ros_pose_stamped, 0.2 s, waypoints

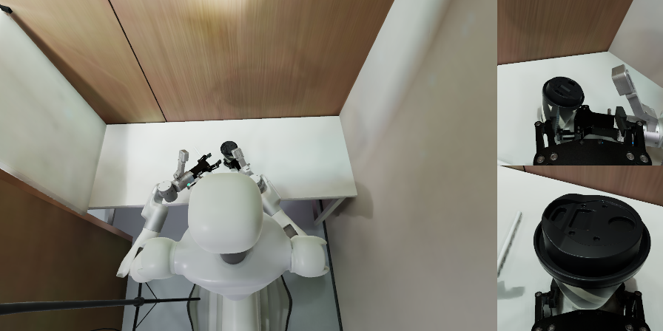R 555 41 18, 79 49 -38, 53 -85 1, 67. L 469 113 161, 69 -72 -12, -65 -68 34, 70. Camera -113 -45 1230, 45 0 -89, -1 -100 0
right_pose: {position: {x: 0.5549, y: 0.0409, z: 0.0175}, orientation: {x: -0.797, y: -0.231, z: -0.537, w: 0.152}}
right_gripper: {position: 0.0670}
left_pose: {position: {x: 0.4695, y: 0.1135, z: 0.1608}, orientation: {x: 0.730, y: -0.170, z: 0.556, w: 0.361}}
left_gripper: {position: 0.0702}

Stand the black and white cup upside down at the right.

right_pose: {position: {x: 0.5549, y: 0.0408, z: 0.0175}, orientation: {x: -0.797, y: -0.231, z: -0.537, w: 0.152}}
right_gripper: {position: 0.0640}
